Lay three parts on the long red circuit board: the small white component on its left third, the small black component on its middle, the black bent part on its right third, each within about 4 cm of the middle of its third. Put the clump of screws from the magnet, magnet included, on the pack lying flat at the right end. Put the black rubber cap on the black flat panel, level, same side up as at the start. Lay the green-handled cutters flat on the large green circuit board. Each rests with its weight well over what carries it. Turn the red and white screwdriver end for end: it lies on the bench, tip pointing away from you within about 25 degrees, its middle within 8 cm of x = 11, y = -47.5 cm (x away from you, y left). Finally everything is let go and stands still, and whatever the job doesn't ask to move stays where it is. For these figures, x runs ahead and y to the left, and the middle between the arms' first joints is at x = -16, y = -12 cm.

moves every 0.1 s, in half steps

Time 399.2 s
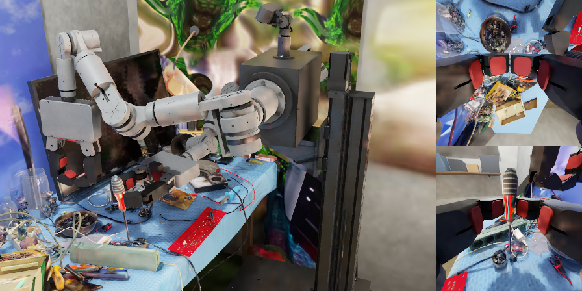C520 R426672607438511423422500563005e515625749 L393669617500600500592500461000e436598581

R500504500
R500504500
R500504500
hold
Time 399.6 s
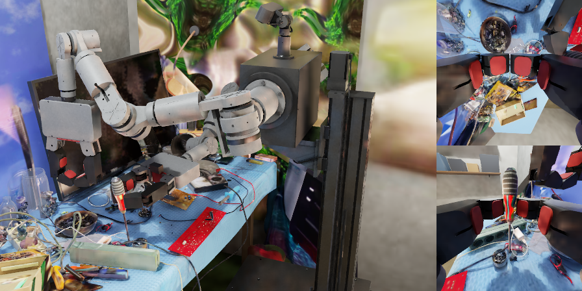C520 R426673607438511423422500563005e516626749 L393669617500600500592500461000e436598581

R500504500
R500504500
R499504498
hold
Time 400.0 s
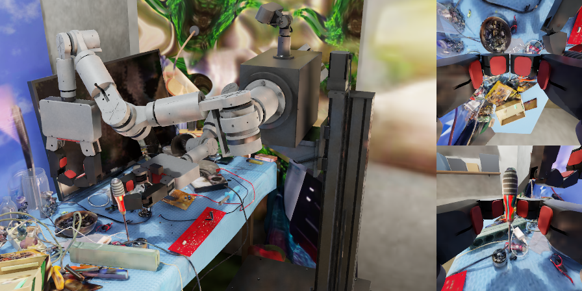C520 R426674607438511423422500563005e516626748 L393669617500600500592500461000e436598581

R502502499
R500504500
R500504500
hold
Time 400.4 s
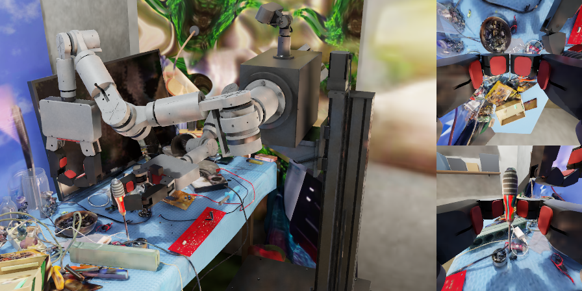C520 R426674607438511423422500563005e516627748 L393669617500600500592500461000e436598581

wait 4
R500502506
R503504512
R503502512
R502502514
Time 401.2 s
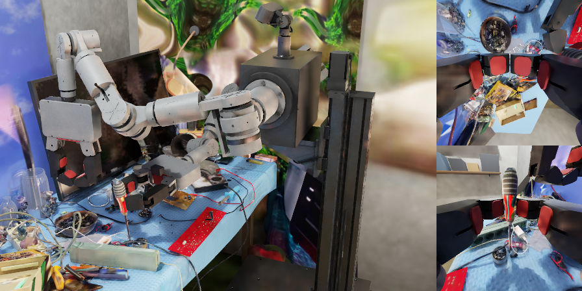C520 R427675609438511422422500562005e516627750 L393669617500600500592500461000e436598581

R502500514
R499500513
R497500510
R500500506
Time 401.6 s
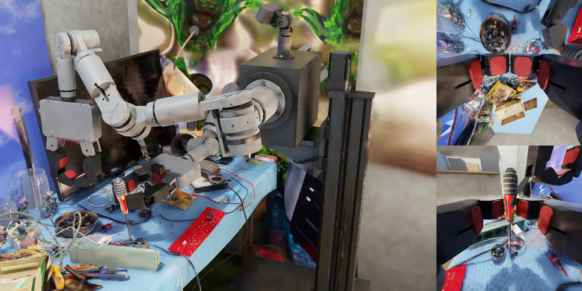C520 R427675611438511422422500562005e516626752 L393669617500600500592500461000e436598581

R501500508
R499500509
R499500509
R499500507
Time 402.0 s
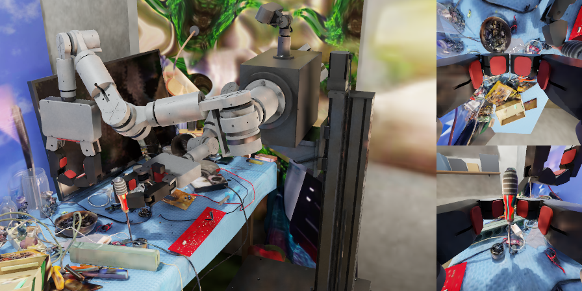C520 R427675613438511422422500562005e516626754 L393669617500600500592500461000e436598581

R500500506
R500500506
R500500504
R500500504
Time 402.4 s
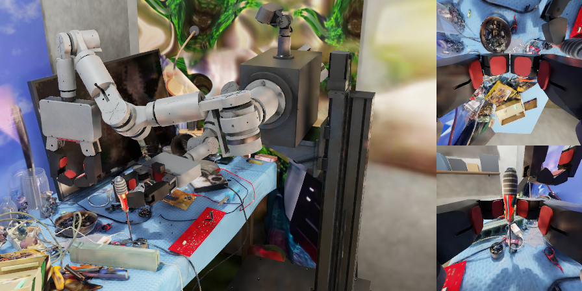C520 R427675614438511422422500563005e515626755 L393669617500600500592500461000e436598581

R500500504
R500500504
R500500504
R502500504
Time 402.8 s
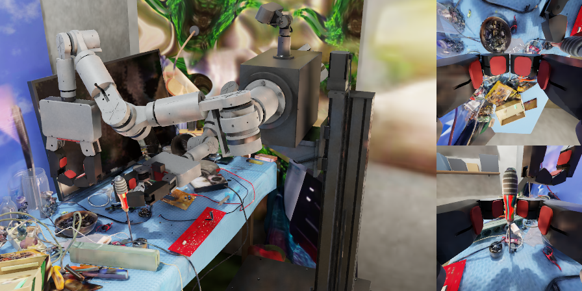C520 R427675615438511422422500562005e515626755 L393669617500600500592500461000e436598581

R500500504
R500500504
R500500506
R500500506
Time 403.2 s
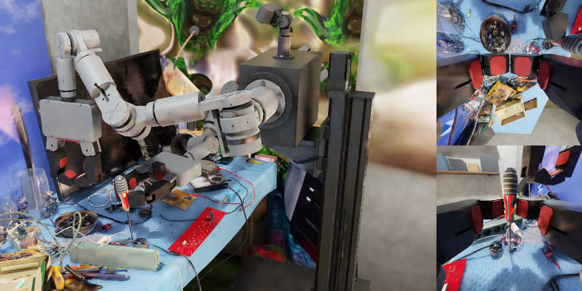C520 R427675616438511422422500562005e515626756 L393669617500600500592500461000e436598581

R500500504
R500500504
hold
hold
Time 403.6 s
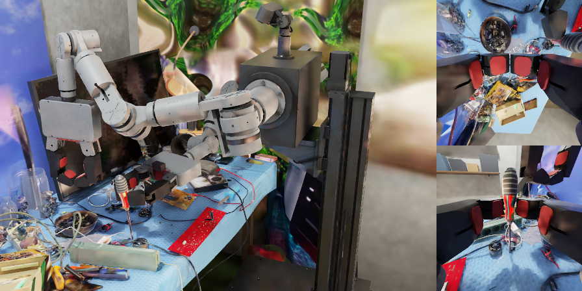C520 R427675616438511422422500563005e515626757 L393669617500600500592500461000e436598581

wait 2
R501488502
R502478504
R493478503
R487480501
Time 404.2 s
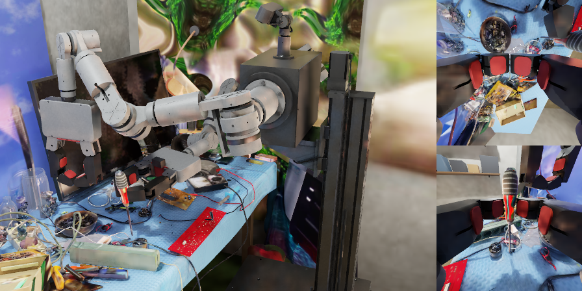C520 R427672617438511422422500562005e515624759 L393669617500600500592500461000e436598581

R484486498
R481494497
R483498496
R487498495
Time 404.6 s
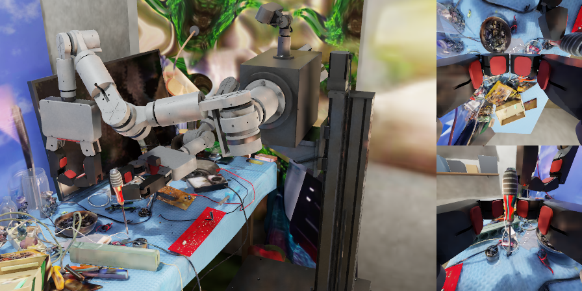C520 R423670617438511423422500563005e514622757 L393669617500600500592500461000e436598581

R487498495
R489498494
R491498493
R493500492
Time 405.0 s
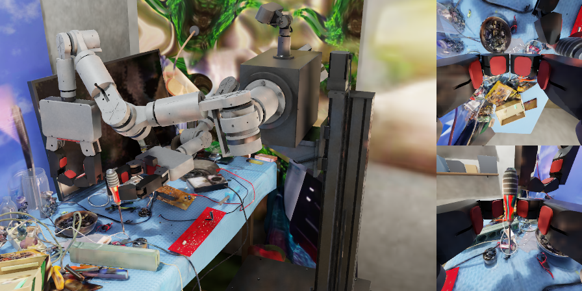C520 R420670616438511423422500563005e514621755 L393669617500600500592500461000e436598581

R493502492
R495502493
R495500493
R495500493
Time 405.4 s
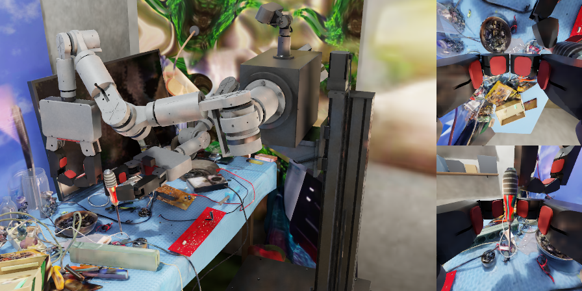C520 R419670614438511423422500563005e514621752 L393669617500600500592500461000e436598581

R498500494
R498502496
R496502495
R498502494
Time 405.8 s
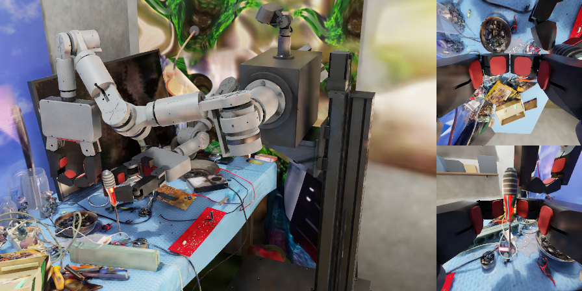C520 R418670614438511423422500563005e514621751 L393669617500600500592500461000e436598581

R498500494
R498502496
hold
R499502498
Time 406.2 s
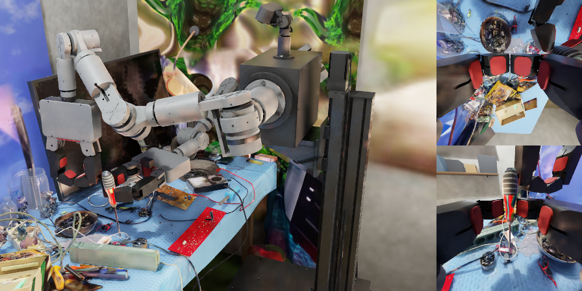C520 R418670613438511423422500563005e514621750 L393669617500600500592500461000e436598581

R497504497
R498504496
R499502498
R499504498
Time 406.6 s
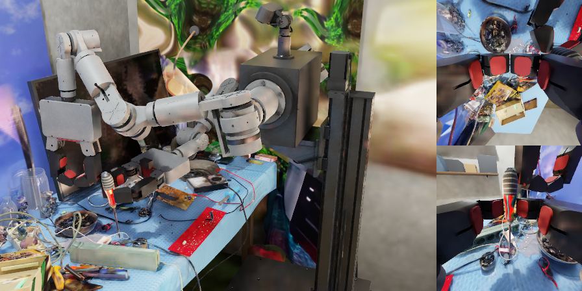C520 R418671612438511423422500563005e514621749 L393669617500600500592500461000e436598581

R499504498
R501504497
R500504500
hold
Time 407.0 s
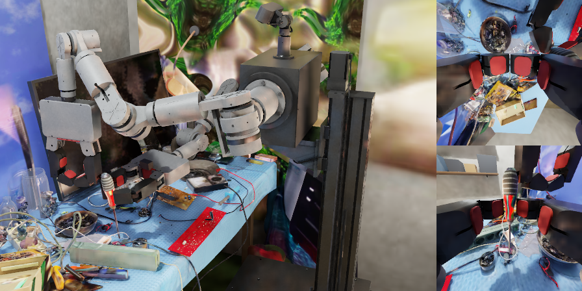C520 R417672612438511423422500563005e514622748 L393669617500600500592500461000e436598581

hold
hold
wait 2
R499502503
R498506505
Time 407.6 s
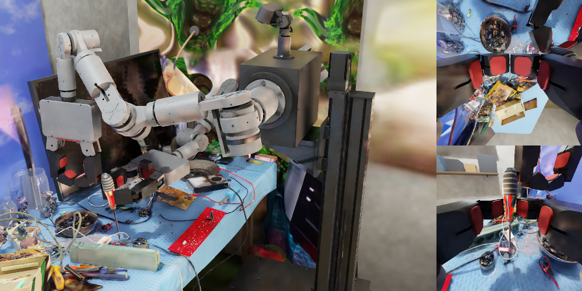C520 R417672613438511423422500563005e514622748 L393669617500600500592500461000e436598581

R497508503
R499508503
R500506500
R502506499
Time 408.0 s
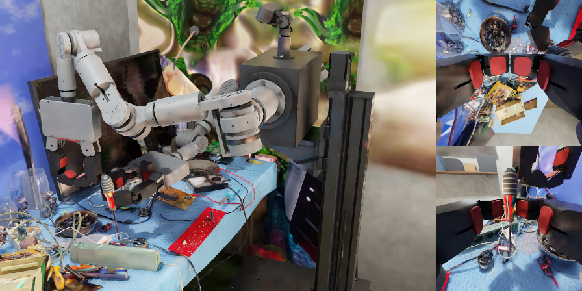C520 R417673613438511423422500563005e515622748 L393669617500600500592500461000e436598581

R504508498
R504504498
R504502500
R504500500
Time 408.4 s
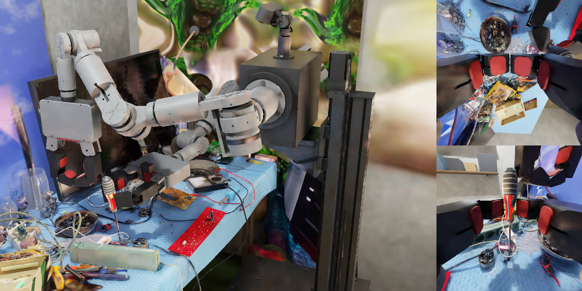C520 R418674613438511422422500563005e515623748 L393669617500600500592500461000e436598581

R504500500
R504500500
hold
R502500499
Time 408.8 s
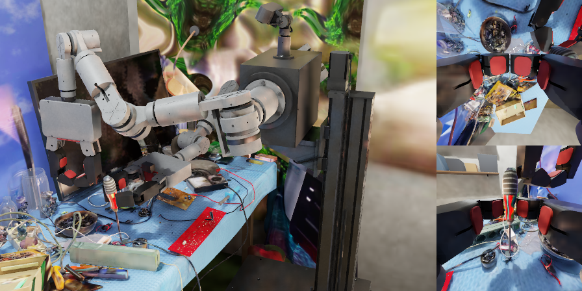C520 R419674612438511422422500562005e515623748 L393669617500600500592500461000e436598581

R504500498
R506500500
R504502500
R503502501
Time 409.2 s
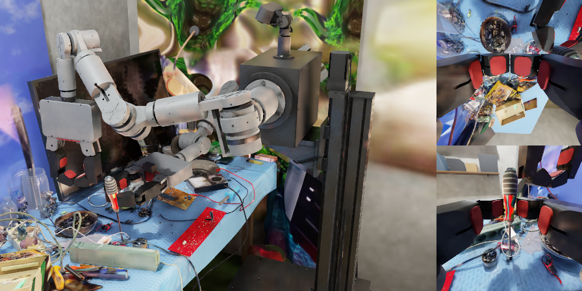C520 R420674612438511422422500562005e515624749 L393669617500600500592500461000e436598581

R504500500
hold
R504500500
R504500500
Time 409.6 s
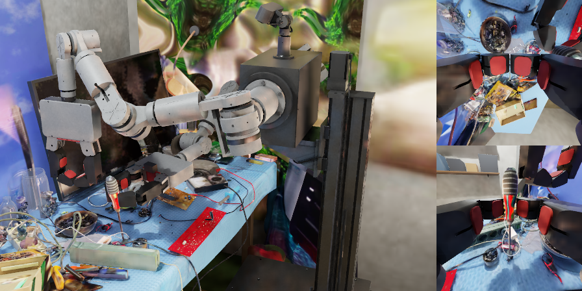C520 R421674612438511422422500562005e515624749 L393669617500600500592500461000e436598581

hold
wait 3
R497496499
R493492499
R492494501
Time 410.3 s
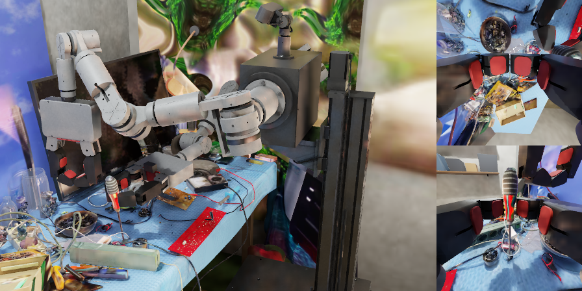C520 R421674612438511422422500563005e515624750 L393669617500600500592500461000e436598581

R490498502
R492498501
R496498500
R496500500
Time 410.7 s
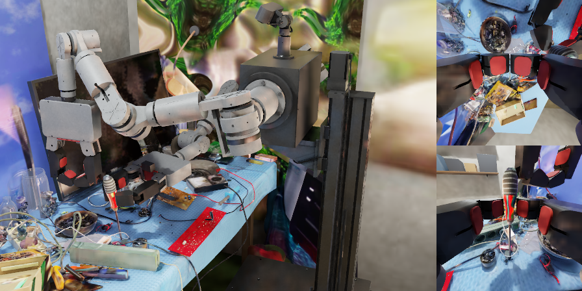C520 R419674613438511423422500563005e515623749 L393669617500600500592500461000e436598581

R496500500
R496500500
R496500500
R496500502
